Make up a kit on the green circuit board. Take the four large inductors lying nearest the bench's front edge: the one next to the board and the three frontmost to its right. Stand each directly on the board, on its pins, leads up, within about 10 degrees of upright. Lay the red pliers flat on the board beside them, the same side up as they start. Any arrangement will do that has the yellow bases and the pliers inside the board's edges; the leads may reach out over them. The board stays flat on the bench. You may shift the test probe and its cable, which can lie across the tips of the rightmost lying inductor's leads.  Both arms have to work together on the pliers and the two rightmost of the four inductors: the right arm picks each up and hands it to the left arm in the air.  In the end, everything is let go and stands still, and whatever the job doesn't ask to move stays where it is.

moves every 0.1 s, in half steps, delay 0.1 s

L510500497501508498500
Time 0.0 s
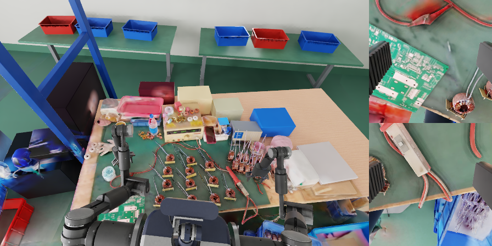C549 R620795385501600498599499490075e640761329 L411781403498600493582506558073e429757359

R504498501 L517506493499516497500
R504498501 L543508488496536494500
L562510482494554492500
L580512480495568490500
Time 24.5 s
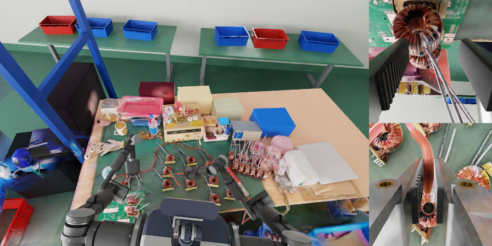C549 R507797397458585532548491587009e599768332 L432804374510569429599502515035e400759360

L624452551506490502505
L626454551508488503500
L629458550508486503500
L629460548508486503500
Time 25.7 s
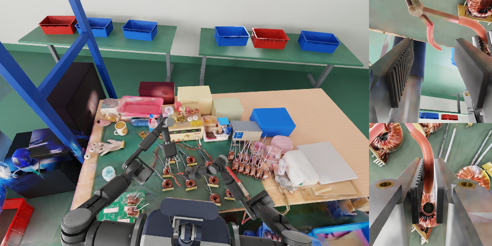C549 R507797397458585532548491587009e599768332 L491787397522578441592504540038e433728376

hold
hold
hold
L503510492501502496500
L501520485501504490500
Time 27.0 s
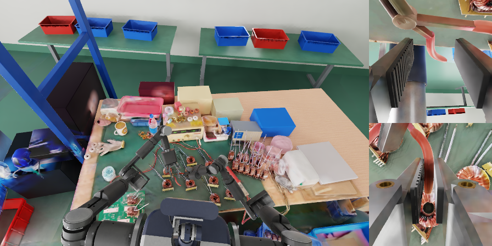C549 R507797397458585532548491587009e599768332 L493798389528575441594492534027e427741372

L500500500500500500473e490498503
L497500501500500500493
L500500500500500500493
L500500500500500500493
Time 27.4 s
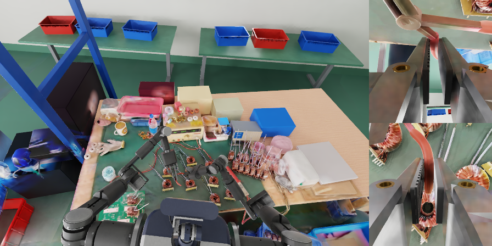C549 R508797398458585532548491587009e599768332 L493799389528575440594493534008e426741372

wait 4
R500500500500500500529
R500500500500500500528
R500500500500500500525
R500500500500500500507
hold
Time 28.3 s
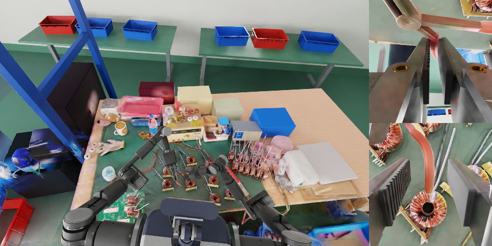C549 R508797398458585532548491587035e600768332 L493799389527575440594493534008e426741372

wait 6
R506488494
R512476490
R525452483 L485498501
R536436477500504500500 L472498501499504502493
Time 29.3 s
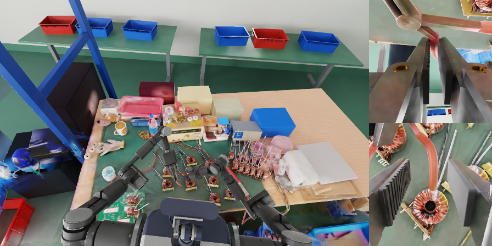C549 R509792395458585531547492588035e601767333 L492798389528576441594492533008e424741373

R550454478494520498540e524478523 L437494503497512503493e464482517
R559478479487534495540e519482519 L409488504495516502493e453478519
R569506480479546493530 L377486511496518505493
R571524479474556495511 L367486510494520504493
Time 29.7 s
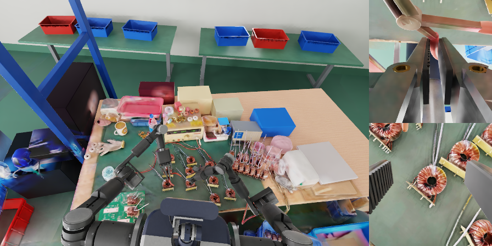C549 R523787390469590532568498574073e603764336 L475797389519574436597494523008e418738375

R573532475470560494500 L363484508494520504493
R578534479471558492500e489506494 L363482508494520506493
R572538477470558494500 L363484504495520507493
R572542471470560494500 L364484500496520505493
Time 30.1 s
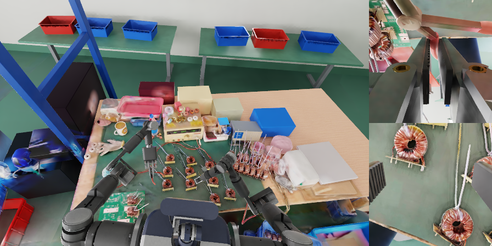C549 R539794386485596522593506536074e602765335 L447793390506571430600498507008e407735377

R571556462470560494500 L365486492494518504493
R569568455470560494500e515526469 L368486483494516504493e438520484
R565580449472556494500e524530462 L370486472497514503493e427532472
R565584449475550493500 L376488462497512503493
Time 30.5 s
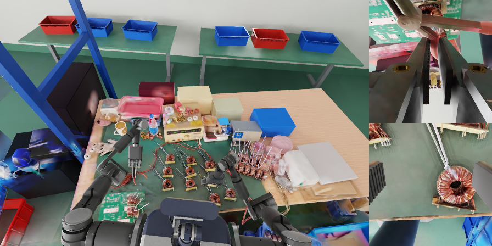C549 R552806377495600505599505491074e603770330 L419789387494569428600501493008e393737374

R545564459480536495500 L378492450497510503493
R527542473488522498500 L382496443497510503493
R513518488494510500500 L395506437499508502493
R506506496e517496506 L409514433499504502493e401516443
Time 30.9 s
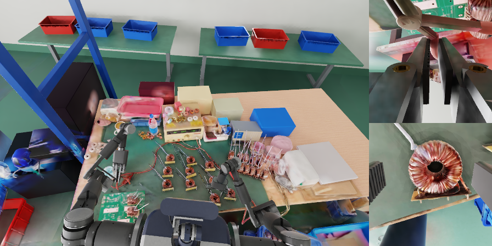C549 R559816371498600496596501472074e605774324 L396788376488568427599502485008e375743366

Re519492511 L424528433497504501493e410510444
R503504497 L431534433
L450546433
L463556431
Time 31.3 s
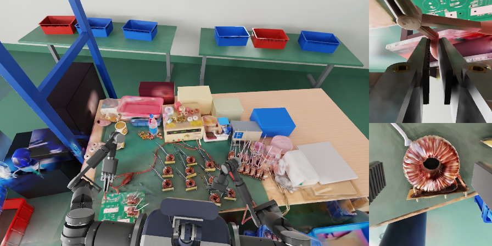C549 R559817370498600494596501472074e607774324 L384795363486567427599502483008e360747354

L476564432e454518443
Re516492510 L482568432e460518445
Re519490511 L480566431
R506500502 L484568433
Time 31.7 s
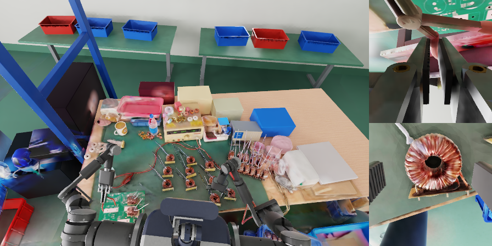C549 R559817370498600494596501472074e609773325 L380809350487567427599502484008e352752343

L486562438
L487556440
L490540458
Re514492509 L493524472
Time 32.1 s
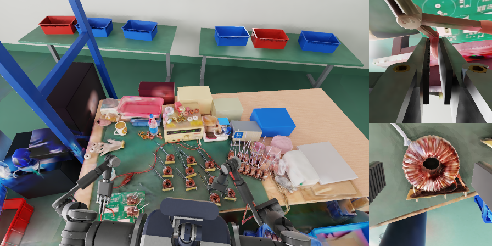C549 R559817370498600494596501472074e610772326 L378820339487567427599502484008e348755334

Re514492509 L497510486
R503500503 L498504495
hold
hold
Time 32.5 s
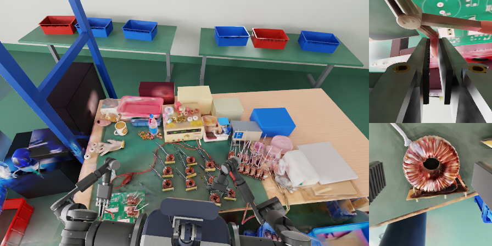C549 R559817370498600494596501472074e612772326 L378821337487567427599502484008e348756332

hold
R500512494 L500508500499502502493
R500526489 L500516500
R500538487501498498500 L502518501498502499493
R502546488 L500520500
R501546490e518506485 L500516500
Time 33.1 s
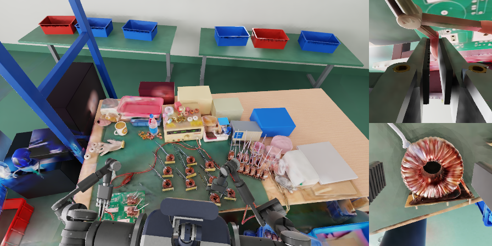C549 R559823370498600496596501473074e613773324 L377825337485566426598502482008e348757332

R501544492e519502490 L500510500
R503534497 L500508500
R503524497 L502506501
R501512498498500499460 L500504500500500500529
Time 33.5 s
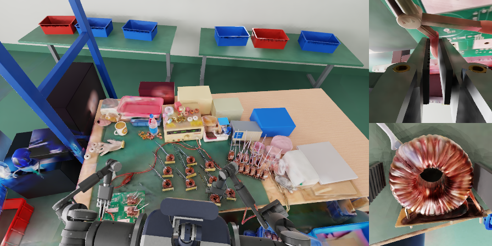C549 R559830369498600496596500473074e615774322 L377826337485566426598503482008e349757332

R501504498498500499460 L500502500500500500529
R500500500500500500460 L500500500500500500526
R500500500500500500460 L500500500500500500508
R500500500500500500460
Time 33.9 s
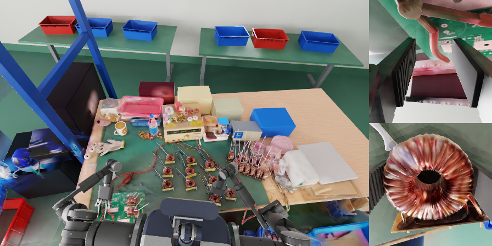C549 R559830369499600495596500473065e615774321 L377827337485566426598502482034e349757333

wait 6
R500486500 L503492510
R501474498 L504482518
R501442498498500499490 L507466539
R501418498 L512454551
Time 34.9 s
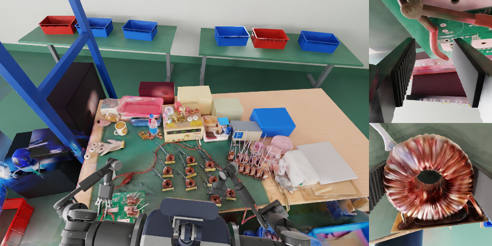C549 R560826366500600493596498473065e615773323 L377823341485566426598502482034e351756336

R491410507501496503490 L516438563
R484412509504490506490e500466547 L516426569
R463426521513480517490e514472533 L518412574
R449440530521470525490 L520404575
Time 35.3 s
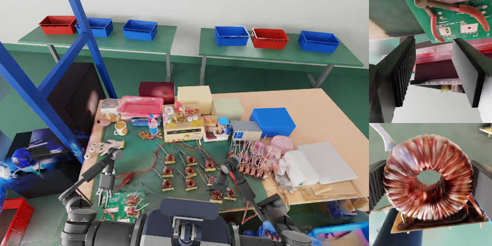C549 R555808368494600496598505481065e615768330 L380808353484565426598503482034e356751346

R437456535526464533490 L531408575
R426464535529458538490 L542414572503498499500
R428468536529458538490 L557424565501494498528
R440470538530458534490 L570434559501492498528
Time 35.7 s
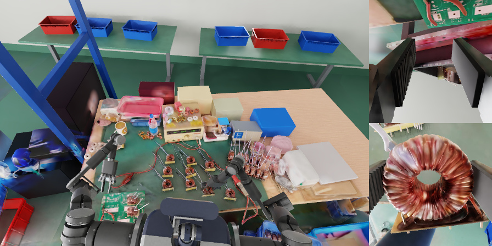C549 R538799375465593510593534515065e624766330 L387791367486565425599503484042e364744359

R437472535530458534490 L587446554501492496520
R429474528528458535490 L598452548499490496505e559454555
R425476520527458537490 L611462540499488496500e562458552
R424476515527460537490 L614468537499486497500
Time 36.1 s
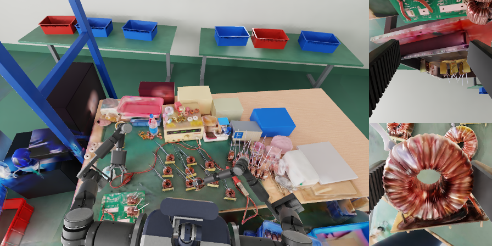C549 R522791382437576514570548554065e632765327 L406781377494565424600501493060e377737370

R425478509526460539490e498518476 L625474532498484495500
R422480504526458539490e483518483 L625474530498482495500
R422484500525458537490 L627476526498482495500
R417480494524458538490 L625478524498482495500
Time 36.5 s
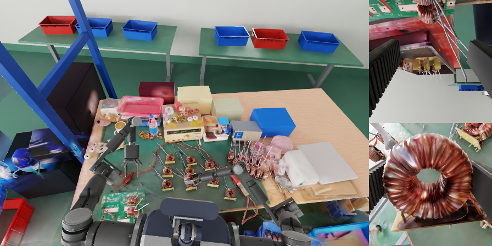C549 R506787383415553503533547582065e628769324 L432777383505563423600499506060e392732377

R415478489526458539490 L627480520498480495500
R414480486524458538490 L627480518498478495500
R414478486524458538490 L624482517498478495500
R413474488524460538490 L621482518498478495500
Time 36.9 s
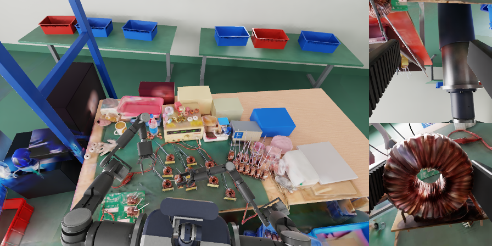C549 R490784380406529482492532594065e612771327 L457773387520562424597496523060e405728380

R424476492520466533490 L601484515498482495500e563490501
R437478492514472526490 L583486511497488497500e555492501
R459482496509482516490 L560490504497492497500
R471486498505488510490 L537492503499494497500
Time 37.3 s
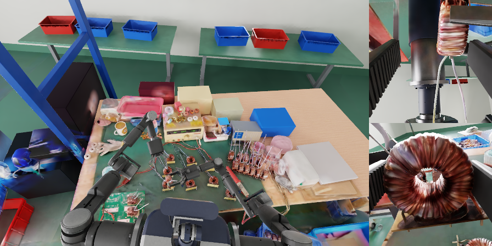C549 R478781378407514466468517593065e595766335 L476771389530560426594494533060e415726380

R487492500504494506490 L516496502
R493494502 L504498501
hold
hold
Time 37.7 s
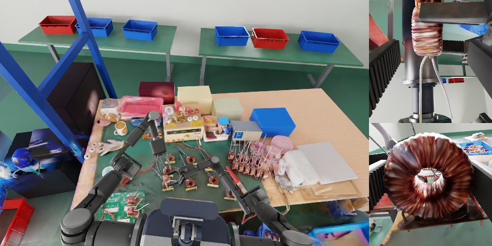C549 R476780378408512463465514593065e591763337 L477770390531560426594494534060e416726380

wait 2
L501508490
L503514480
L502524471502498501500
L504530465
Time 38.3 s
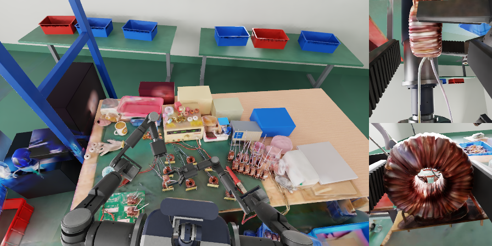C549 R476780378408512463465514593065e591763337 L478772386531561427594494535060e415731378

L506532464
L510530465
L511528468
L513528469
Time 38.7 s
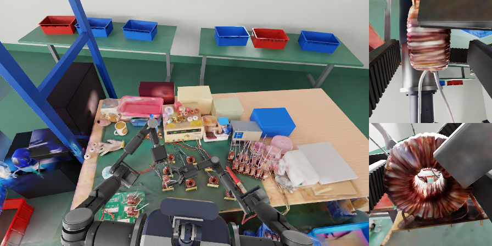C549 R476780378408512463465514593065e591763337 L480778380532561427593493535060e413740374

L511522476
L506514483
L503506491501500498460
L501502496501500498460
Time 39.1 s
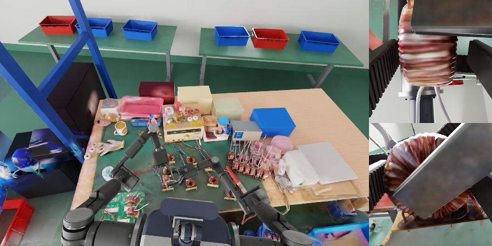C549 R476780378408512464465514593065e591763337 L482781376532560427593492535051e412744372

L498502499500500500460
L497502501500500500465
L500500500500500500465
L500500500500500500465
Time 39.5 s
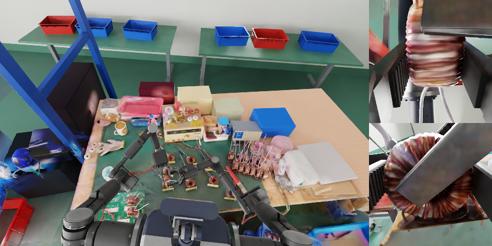C549 R476780378408512464466514593065e591763337 L481781376532560427593493536037e412745372

hold
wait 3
R502500501500500500514
R500500500500500500511
R500500500500500500510
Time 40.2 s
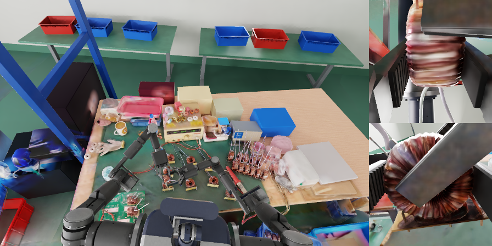C549 R476780378408512464465514593069e591763337 L481781376532561427593493536037e412745372

R500500500500500500507
hold
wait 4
R513500505
R526498509
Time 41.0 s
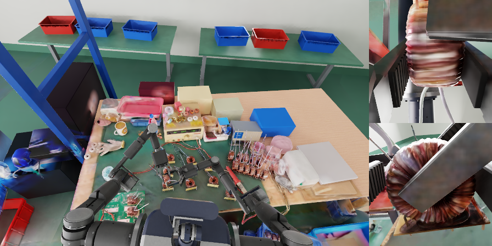C549 R477779378408512463465514593073e592763338 L481781376532561427593493536036e411745372

R552494521499502497500 L487502502
R572494530 L473506503
R587502529493512489500 L440512506497496501490
R592508522486522480500 L407518511497494503490
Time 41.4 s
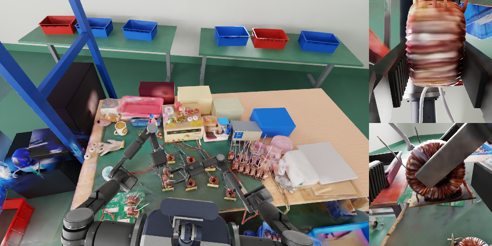C549 R489777383407514466469517593073e602764336 L476782377533560427593494536036e407746371

R600524510481532470500 L379526516496492505490
R603534503476540462500 L366528518496492505490
R607536498476542460500 L359530515495492507490
R609534499476542460500 L359528513495490507490e430504481
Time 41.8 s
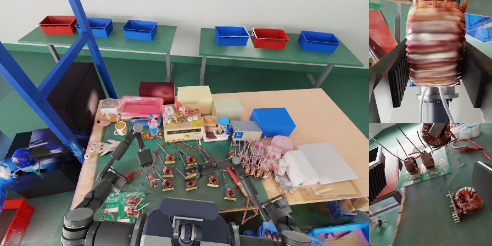C549 R509781386407534488502538592073e624768327 L450788380534559427592497540036e392747368

R609534499475542457500e599490455 L363528504496490505490e433508474
R606532500475542457500e584480468 L368526495497492503490
R603526503476542460500 L367526480496494505490
R604528501476542460500 L367526467496494505490
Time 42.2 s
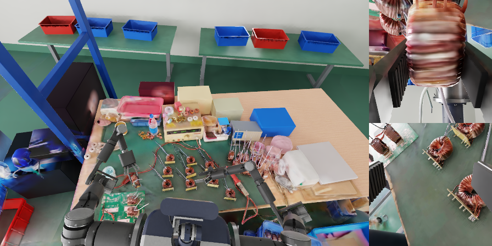C549 R530789386420560506544550574073e642765320 L422793379536558427590501545036e377749362

R603526503476542460500 L380528451497494503490
R603526503477540458500 L388526439497494503490
R602530500475540457500 L414530431e443534427
R599534497474542459500 L435532426499498504490e457538425
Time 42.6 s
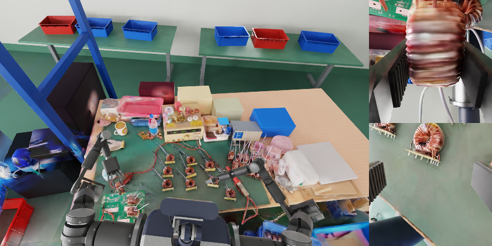C549 R552796385446584512578544544073e650758323 L400798368537558427588503548036e363753350

R596540492476542462500 L470536423
R595546489476540462500 L490538420
R591554484474540461500e494476530 L514540418
R588556480474540461500e487480529 L530542417
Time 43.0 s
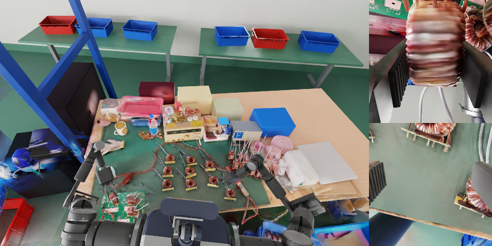C549 R573807382477597506597523509073e651753328 L398806352537558428588503548036e357761335

R576548485478532467500 L534540423
R558540487483526475500 L532536429
R538528490489518483500 L522524451
R524518494493510491500 L514516467e511522470
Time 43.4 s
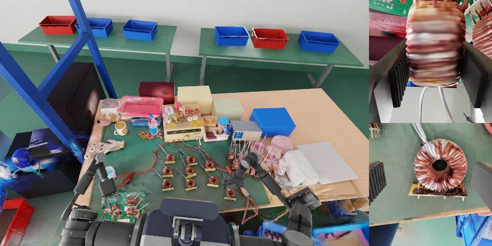C549 R586815379497600496599503488073e648751332 L404813339537558427588504547036e357768324

R510508497495506496500 L507508486e512514485
R503502499 L504502495
hold
hold
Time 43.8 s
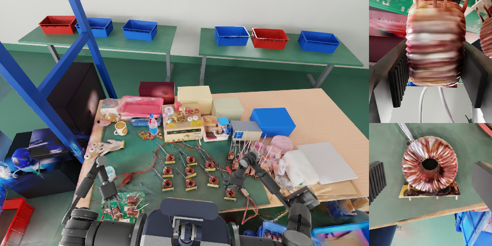C549 R587816379498600494599501485073e647752332 L405813337537558427588503548036e358770321

hold
R500514494503498499500 L500510500498498499490
R500528489 L501520498
R500540487500496500500 L503522499
R500546487 L503520499
R500546489 L501514498
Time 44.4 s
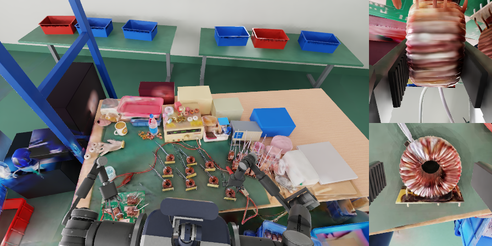C549 R587823378499600496599500487073e647753330 L405817338538558428587503549036e359770321

R501546492 L501508498
R502536494 L500504500500498500525
R501526496 L500502500500500500525
R501512498500500500460 L498500499500500500524
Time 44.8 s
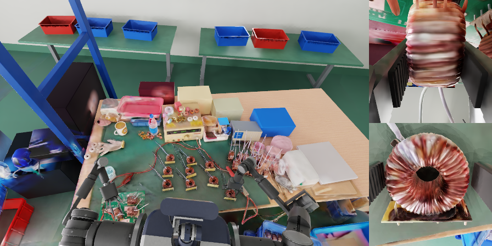C549 R588830377499600495599500487073e648755328 L405818337538557428587504549051e359770320

R499504497500500500460e505494504 L500500500500500500509
R500500500500500500460e505492504
R502500501500498500460
R500500500500500500460
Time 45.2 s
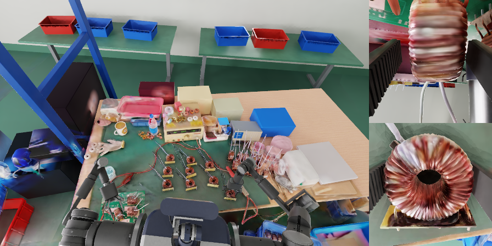C549 R587830377499600496599500487066e648755327 L405818337538557428587504549059e359770320

hold
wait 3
R501498485 L495492509
R502496471498500499490 L489484519
R505494451496498499490 L480472538
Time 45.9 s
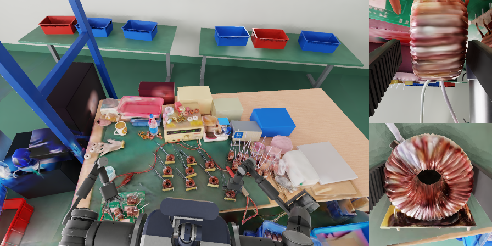C549 R587830375499600495599500487066e649755326 L405817339538557427587504549059e359769323

R507492439496498501490 L475460553
R507492432496500501490 L466450571
R509492433494500498490 L458446583
R507472445 L468444588
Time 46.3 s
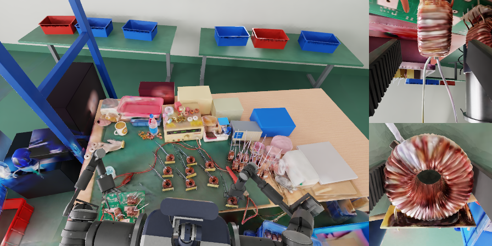C549 R588828361499600492599499487066e654754323 L398808351539556427587503549059e359763334

R505454455e529472502 L483442589
R499428478504498501490e551406542 L524448576503504497500
R497408497506496502490 L560456564506506494500
R482410519514484509490 L595464549507508492500
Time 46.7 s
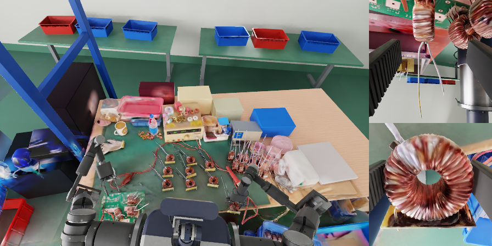C549 R586816352497599490599502488066e661737328 L400798366538557427588502547059e363755348

R465422532521474514490 L615468541505508491500
R443438541529464521490 L623470536506510489500
R417450549534454529490e480296538 L626470533508512490500
R414460546533450531490 L626472528508512490500
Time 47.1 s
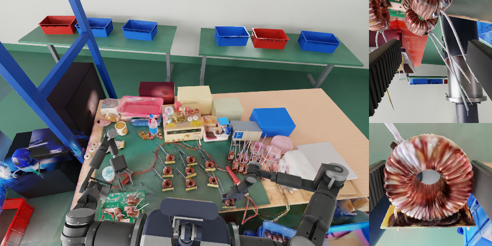C549 R571804359478597505597521515066e666699339 L424792374536558427591495541059e377754358

R402464541533450533490 L627472524508512488500
R394468534532454535490e503504497 L626474522507514487500
R391474525531454537490e507534498 L627474518507514487500e602486535
R393478519529452538490 L629474514508514488500e604484529
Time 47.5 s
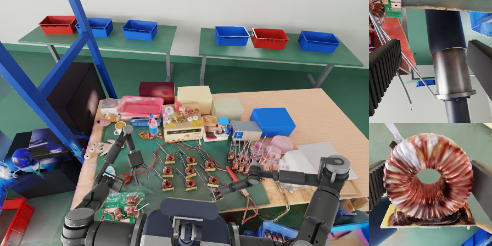C549 R548796367450585515575534557066e664691341 L449787378534559427593486533059e395751366

R391482518529452538490 L634476512509514486500
R392486517527454537490 L630476510509516486500
R390490510527454537490 L629476508509516486500
R387490506526456539490 L626476509509514486500
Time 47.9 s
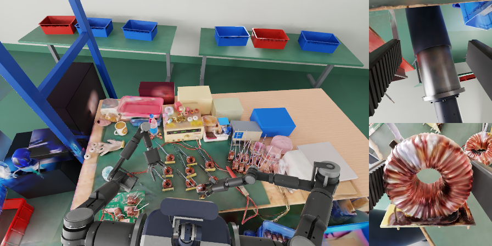C549 R525791370425565508537532587066e662711340 L476783381533560428594474522059e414745371

R384490503524456540490e444680478 L624478508508514488500
R400494500518462534490e431650484 L604480505508512490500
R419494501513472528490 L586480503505512491500
R445496499508482518490 L556488503504508495500
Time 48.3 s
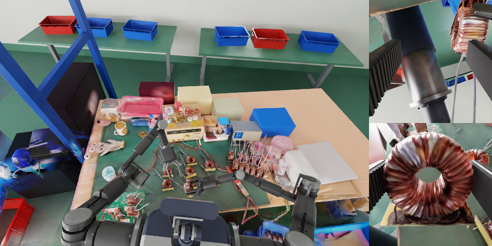C549 R506789370411545492502522598066e653738337 L497780383532561428593466512059e428735374

R463494502505488510490 L535490502
R483496500504494506490 L516494502e501480509
R494498500 L504498499e493488508
L496502501
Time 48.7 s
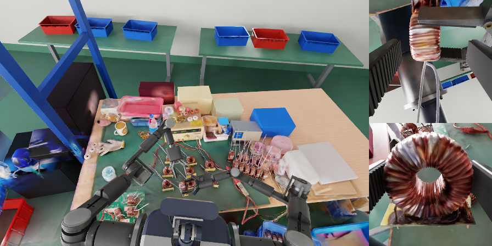C549 R501788371409541489497518598066e647744337 L503778382531562428593465510059e433730376

hold
hold
hold
L501506490
L501514479501502498500
